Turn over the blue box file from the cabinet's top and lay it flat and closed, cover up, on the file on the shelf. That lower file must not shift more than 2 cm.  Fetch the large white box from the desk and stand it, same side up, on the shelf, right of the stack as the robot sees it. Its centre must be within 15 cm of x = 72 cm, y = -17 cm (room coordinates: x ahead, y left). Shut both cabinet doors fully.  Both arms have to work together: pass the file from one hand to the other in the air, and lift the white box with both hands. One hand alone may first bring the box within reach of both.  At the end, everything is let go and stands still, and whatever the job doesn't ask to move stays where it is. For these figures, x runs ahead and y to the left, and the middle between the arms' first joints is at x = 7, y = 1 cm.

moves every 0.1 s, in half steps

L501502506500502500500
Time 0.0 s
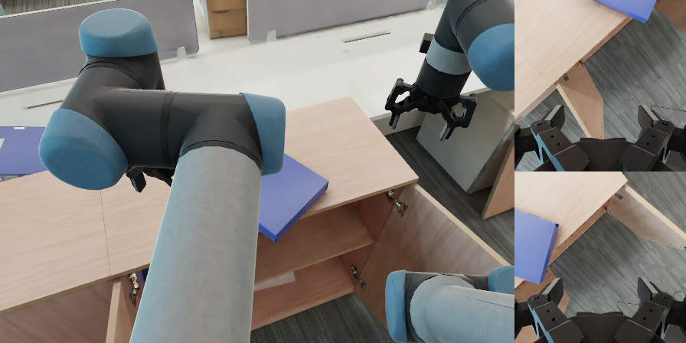C550 R578630382501600501593500464085 L461629342499600500593501464085

L502506524500508500500
L501514551500518500500
L500524578500526500500
L499536603498534499500
L498550620498540499500
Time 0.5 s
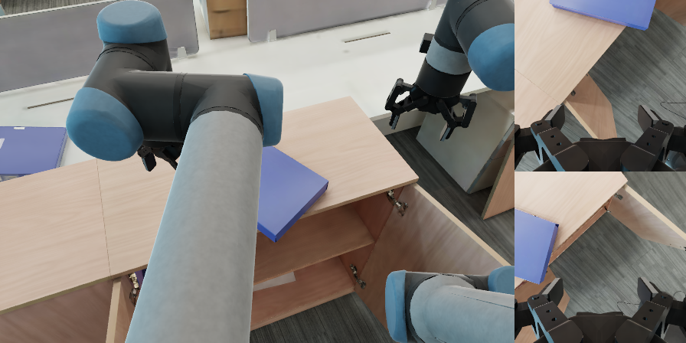C550 R578630382501600501593500464085 L461634358499600501585501448085

L497564634497548500500
L495582643499552502500
L493600649499554502500
L490616647498554499500
L488630640498556499500
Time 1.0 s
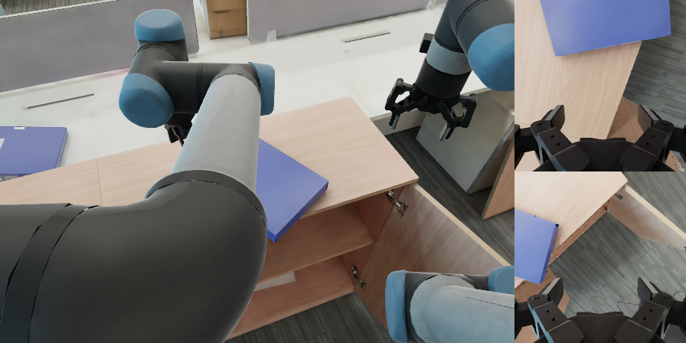C550 R578630382501600501593500464085 L460655392499600501556501417085

L485642630498556499500
L483648616498554499500
L483648601498548499500
L483642583498544499500
L486632567499540502500
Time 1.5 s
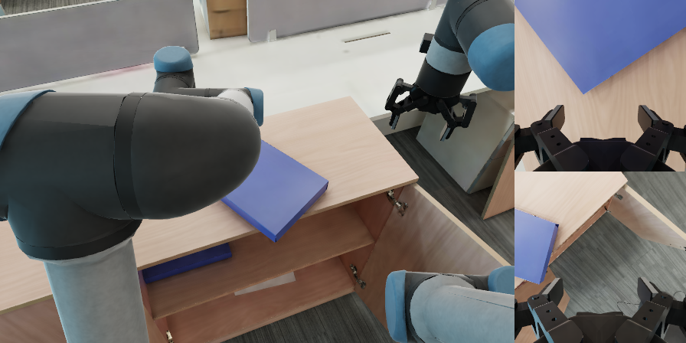C550 R578630382501600501593500464085 L457687416500600500519500402085

L488614549499534502500
L490588533500524500500
L494556518498514499500
L495526506
L498510499
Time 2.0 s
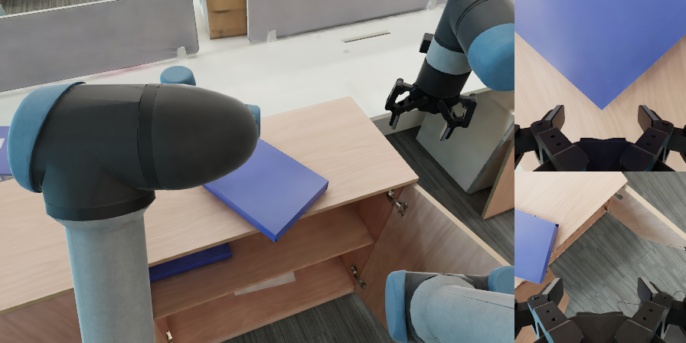C550 R578630382501600501593500464085 L455701423500600500504500400085

L498506496
L498504496
L498504496
L498506496
L498504496
L498504496
L498504496
L498504496
L498504496
L500504497
L500504497
L500504497
R500502503
R496510512500506500500
R493522525500514500500
R488536539500522500500
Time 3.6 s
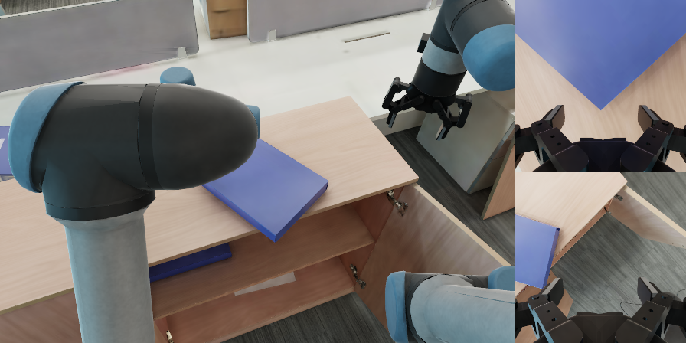C550 R577632385501600502591500459085 L455702423500600500504500400085

R483548548499526502500
R477560556499532502500
R472572559499536502500
R467582563500540500500
R462592562497544500500
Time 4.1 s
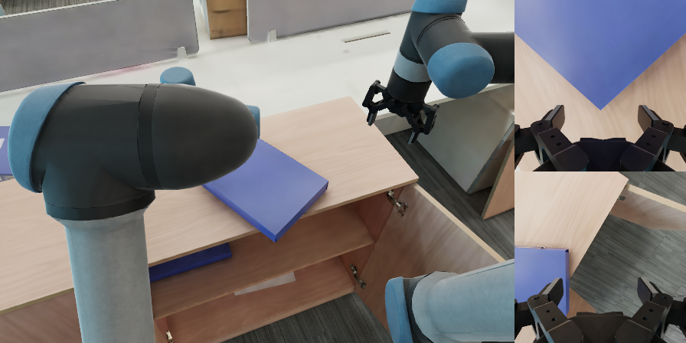C550 R572647399500600502576501436085 L455702422500600500504500400085

R457600558497546500500
R455606551497548500500
R453610544500548500500
R452614536499548502500
R452616529499548502500
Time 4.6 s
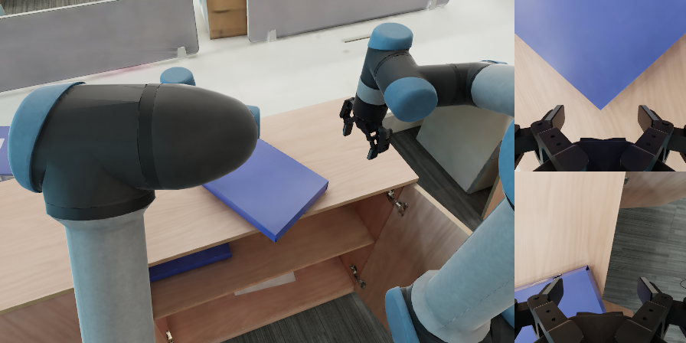C550 R561671411500600501547501411085 L455702422500600500504500400085

R452614519497546500500
R455608513498544499500
R458600505497538500500
R463590499497536500500
R469580494497530500500
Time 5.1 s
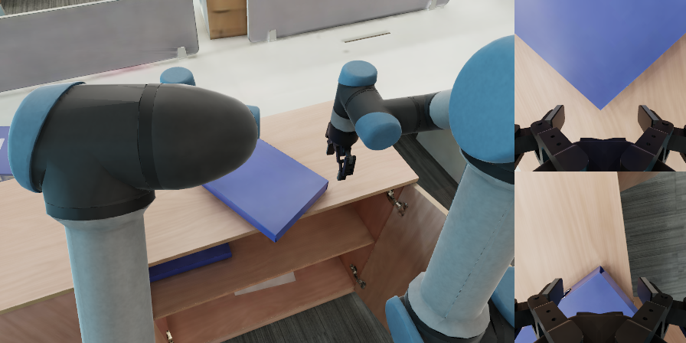C550 R551693414500600500516500401085 L455702422500600500504500400085

R473566492498526499500
R481550492500518500500
R488532493500512500500
R496516495
R499508494
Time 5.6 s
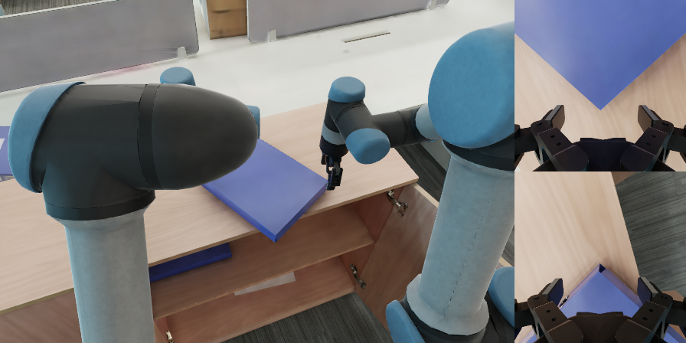C550 R548701413500600501504501400085 L455702422500600500504500400085

R501504496
R501504496
R501504496
R501504496
R500504497
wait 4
R500512500 L500512500
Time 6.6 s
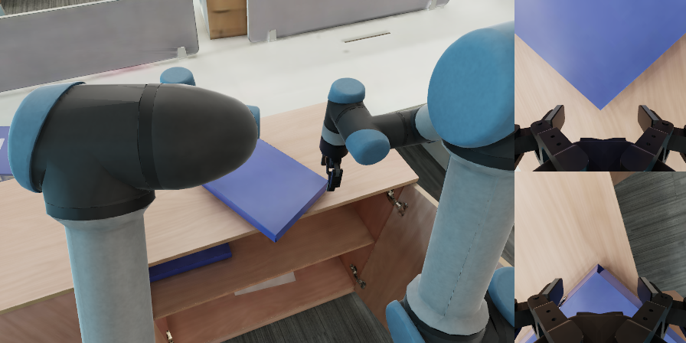C550 R548702413500600500504500400085 L455702422500600500504500400085

R500524500 L500524500
R501532498 L500532500
R501532498 L499532502
R501534498 L499532502
R500534500 L500532503
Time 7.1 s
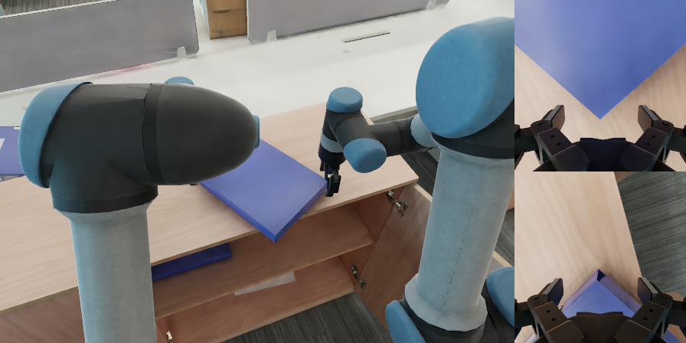C550 R548708413500600500504500400085 L455708422500600500504500400085

R501534498 L502532501
R501534498 L502532501
R490522497 L513520503
R477510497 L525506504
R470500497 L532498505
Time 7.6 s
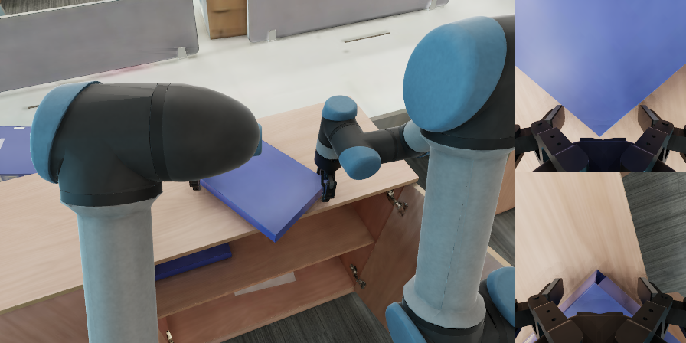C550 R546714412500600500504500400085 L457714422500600499505499400085

R484500505500494500500 L522498492502494501500
R495500514500488500500 L513496480503488500500
R501500518500482500500 L505492471503484500500
R501500518500482500500 L505490474503484500500
R504500518500484500500 L502490474502484501500
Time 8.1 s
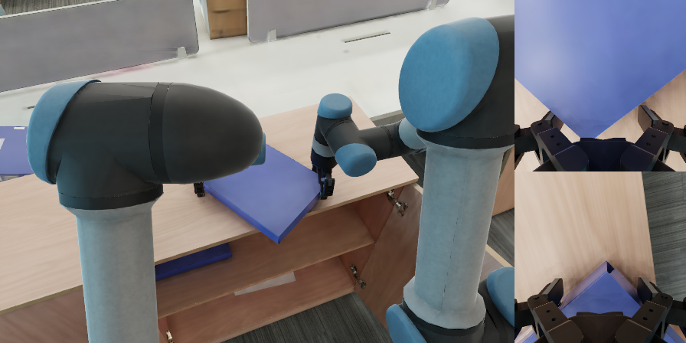C550 R544714415500600500515500401085 L459715416500600499515499401085

R505500514500490500500 L502492484502490501500
R503500515500490500500 L505490484503490500500
R502498517500488500500 L506490482503488500500
R501498521500484500500 L508490473503484500500
R500498520500484500500 L508490473503484500500
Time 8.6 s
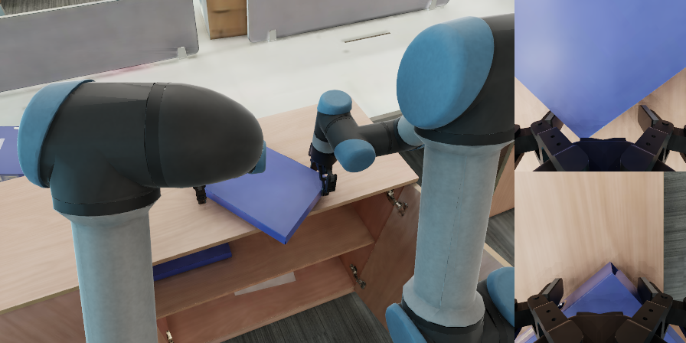C550 R544714418500600500525500403085 L459715410500600499526499403085

R500500520500484500500 L508490473503484500500
R502500514500488500500 L508490486503490500500
R501500516500488500500 L509492485502490501500
R498498516500488500500 L512492481503488500500
R498498519500484500500 L512492474503484500500
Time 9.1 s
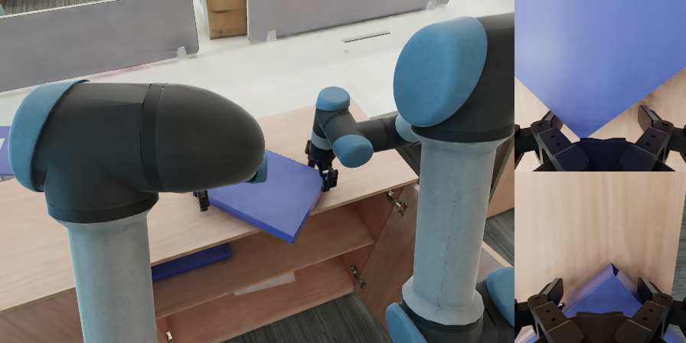C550 R544714421500600500536500407085 L460715404500600499536499407085

R497498518500484500500 L514490475501486498500
R497500518500484500500 L514490475500486500500
R496500515500490500500 L511490483503490500500
R496500515500488500500 L512492484503490500500
R493498515500486500500 L513492483503488500500
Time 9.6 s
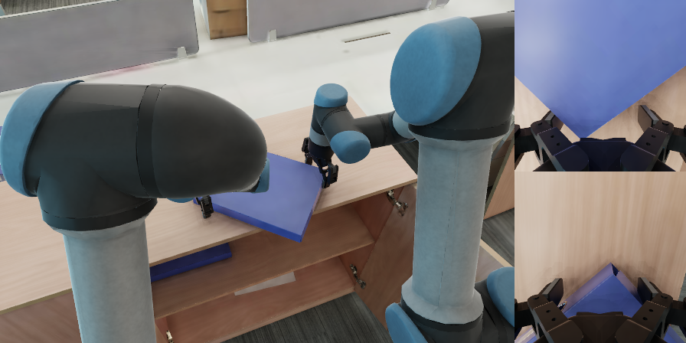C550 R543714424500600500544500410085 L461715399500600499545499411085

R492498517500482500500 L517492475503484500500
R492498517500484500500 L517492475503484500500
R492500517502484501500 L517492475503484500500
R493500512502488501500 L513492487503490500500
R491500511500488500500 L514492485503490500500
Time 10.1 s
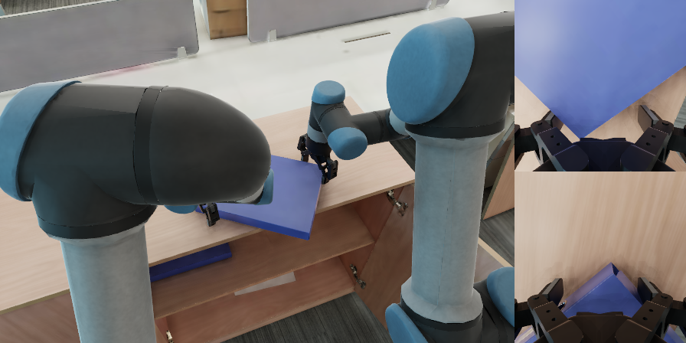C550 R542714427500600500555500417085 L463715392500600499556499417085

R490498513500486500500 L515492484503488500500
R488500516500484500500 L518490476502484501500
R488500516500482500500 L518490476503484500500
R488500516500484500500 L518492476503486500500
R490498510500488500500 L515492487503490500500
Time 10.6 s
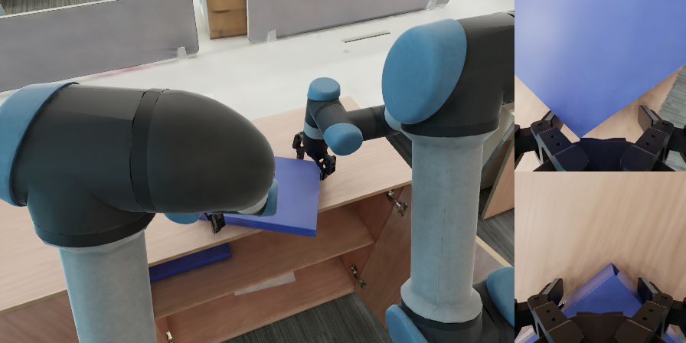C550 R540714430500600500565500424085 L466715385500600499566500425085

R490498510500488500500 L517492488503490500500
R487500510499486502500 L519492485501488498500
R485500513499482502500 L522492479501486498500
R483500512500482500500 L522492479503484500500
R483498512500482500500 L523492477503484500500
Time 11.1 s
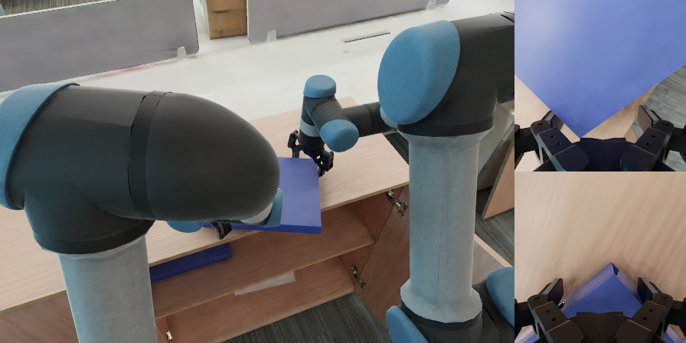C550 R538714432500600500573500431085 L469714380500600499573499432085

R488500509502490501500 L517494488503490500500
R488500509502490501500 L517492491503492500500
R485500509500486500500 L520492488503488500500
R480500510500482500500 L526492480503484500500
R480500510499482502500 L526494480503484500500
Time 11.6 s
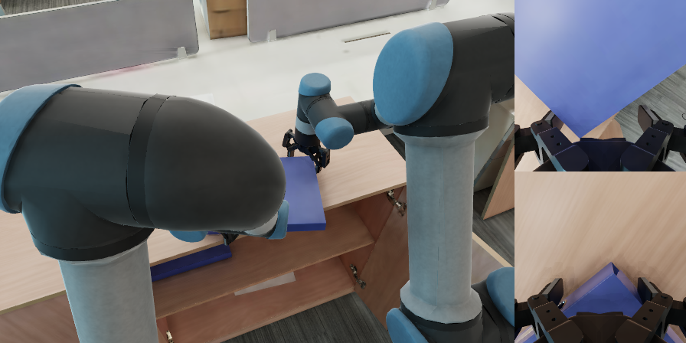C550 R535714435500600500580500441085 L472714375500600499581499441085

R480500510500484500500 L525494481503486500500
R487500507499488502500 L519492492503490500500
R494488505 L508480499
R500476503 L503468502
R501466506 L502462501
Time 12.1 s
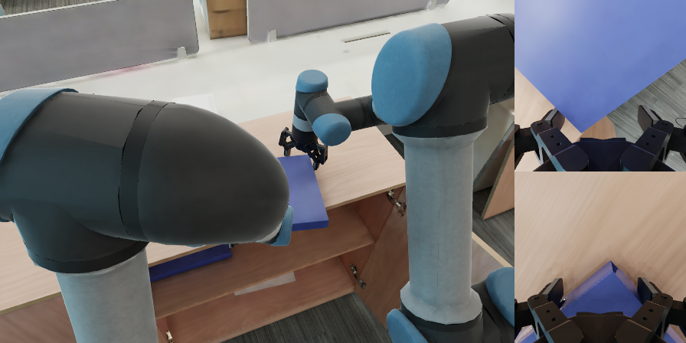C550 R533712435500600499584500446085 L474712372500600499584500446085

R504464508 L502462501
R503462510 L500462500
R504460511 L500460500
R503460512 L497460500
R506460512 L499460502
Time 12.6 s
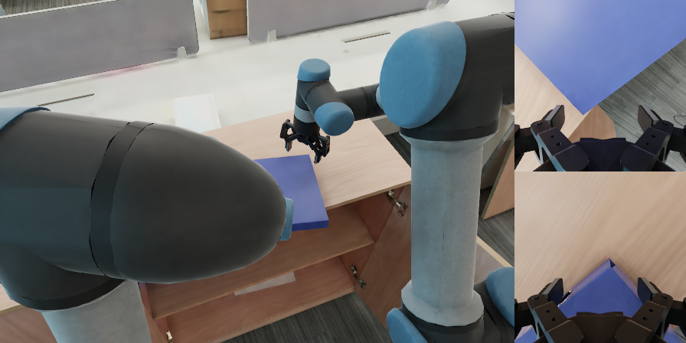C550 R533706436500600499584500446085 L474705370500600499584500446085

R503470510 L499470504
R502480507 L501482506
R501490506 L502492507
R501492506 L502492507
R501492506 L502492507
R502492504 L502492507
R502492504 L502494507
R502492504 L502494507
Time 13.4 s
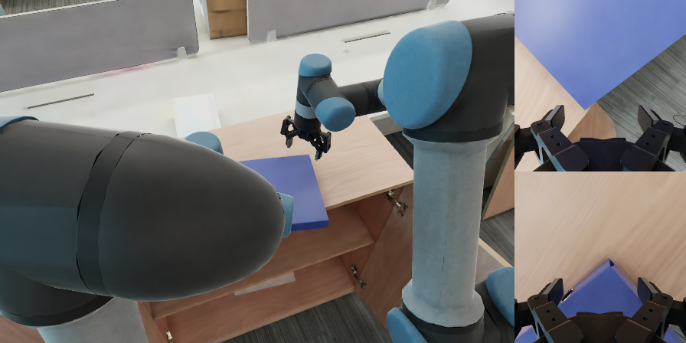C550 R534703437500600499584500446085 L473702370500600499584500446085

R502494504 L502494504
R502494504 L502496504
R500496503 L502496504
R500496503 L502496504
R500496503 L502496504
R500496503 L502496504
L502496504
L502496504
hold
L500492503
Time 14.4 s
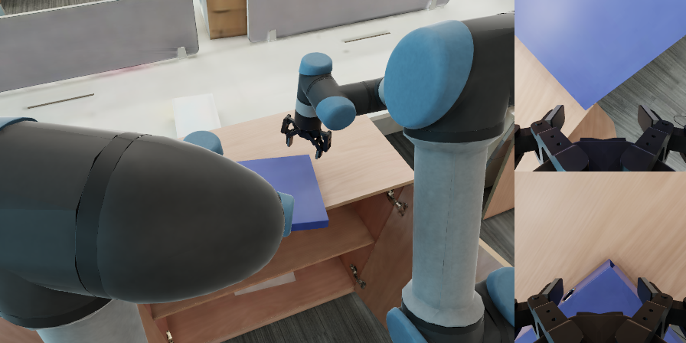C550 R534702438499600500584500446085 L473702371500600500584500446085

L498474503
L495446504
L489416501
L485390496500498500500
L481370485
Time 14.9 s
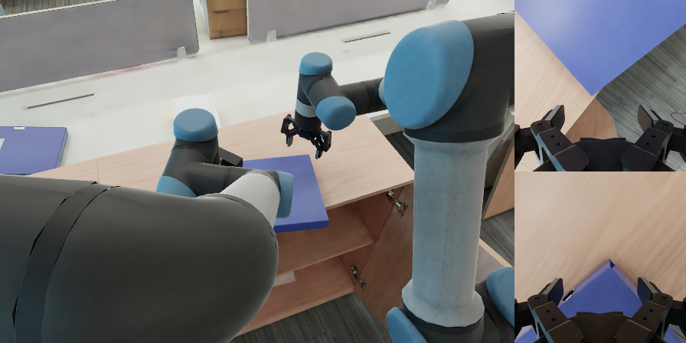C550 R534702438499600500584500446085 L472685370500600500584500446085

L478356473500496500500
L475348458
L473346444500496500500
L473352431500496500500
L475362425
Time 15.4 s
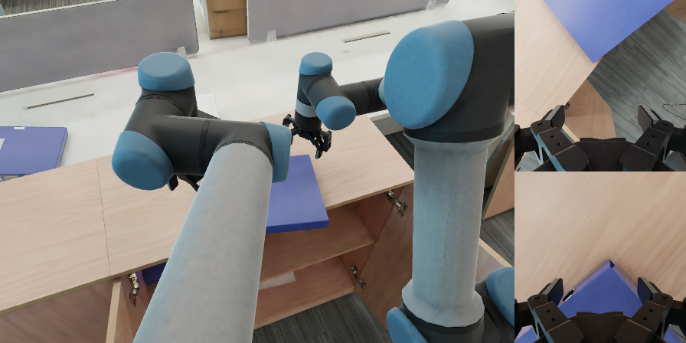C550 R534702438499600500584500446085 L466651359500600499586500448085

L477380422501496498500
L481400427
L485428438
L491456460
L496482482
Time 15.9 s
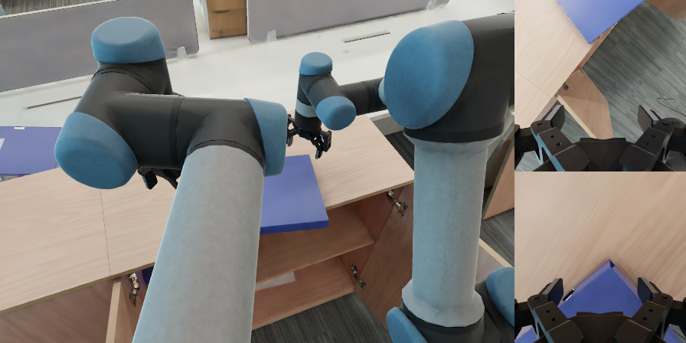C550 R534702438499600500584500446085 L463633345501600500586500450085

L498494496
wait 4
R498500499
R496500495501494498500
R493500489503486500500
R486502482506478499500
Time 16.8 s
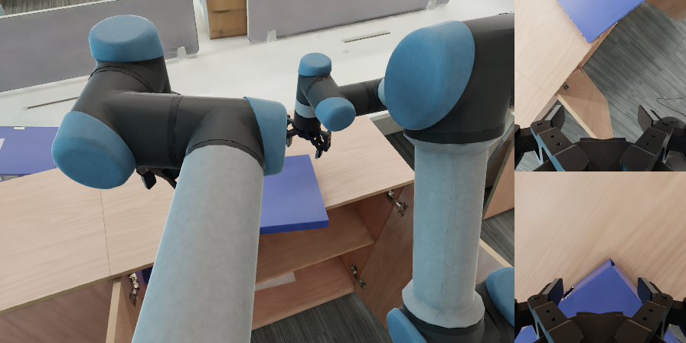C550 R533702437500600501587501450085 L463632345501600500586500450085

R482504474506472499500
R479504468507464498500
R478504463507458498500
R475504458510452497500
R472504451510448497500
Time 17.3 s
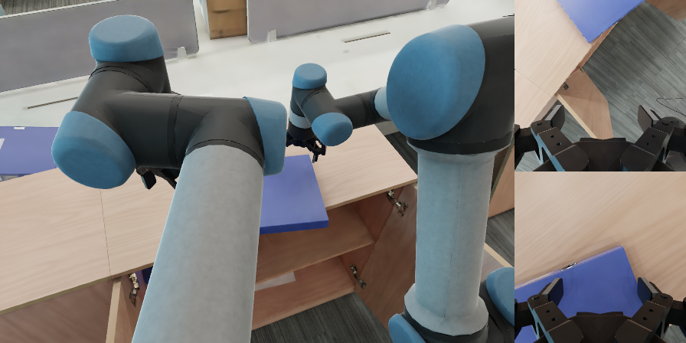C550 R529702431500600507597502475085 L463632345501600500586500450085

R472504448511442496500
R473504444511440496500
R474502439514436495500
R473502434515434494500
R474500432515432491500
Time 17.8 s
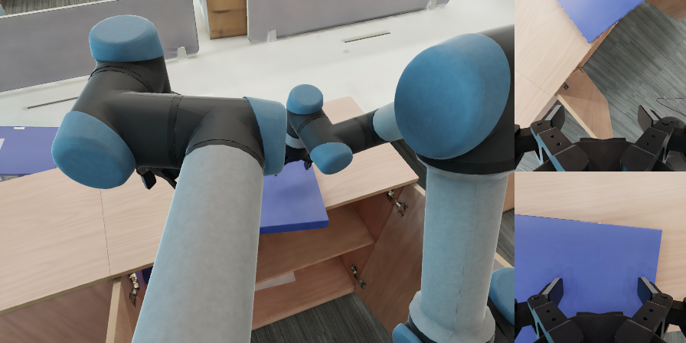C550 R522702418497598517596498529085 L463632345501600500586499450085

R476500430516430489500
R480498428516428489500
R481496427517428488500
R483494424518430486500
R485494425518430486500
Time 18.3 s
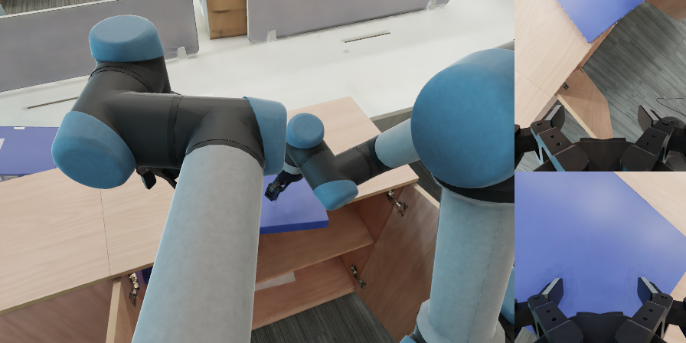C550 R518700402493596528565483574085 L463632345501600500586499450085

R490494424518432486500
R494494427517434485500
R495492428518436483500
R497492429518438483500
R500492432519442485500
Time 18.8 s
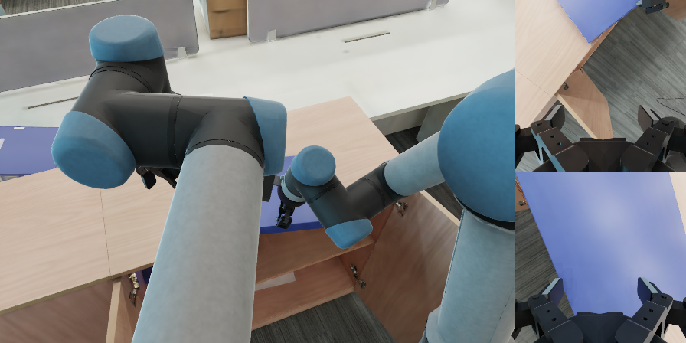C550 R516698387487592537517465592085 L463632345501600500586499450085

R502492436518446486500
R504492440517450485500
R504492445515454487500
R506492449515458487500
R506492456514464488500
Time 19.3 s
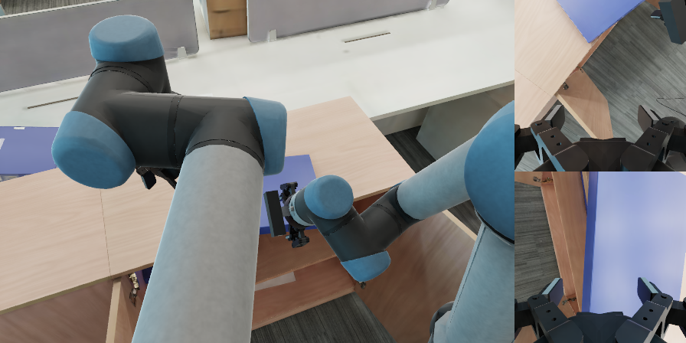C550 R517695375481588543479453586085 L463632345501600500586499450085

R507494462511470489500
R506496469509476492500
R505498474505482494500
R503500482502490497500
R503502490
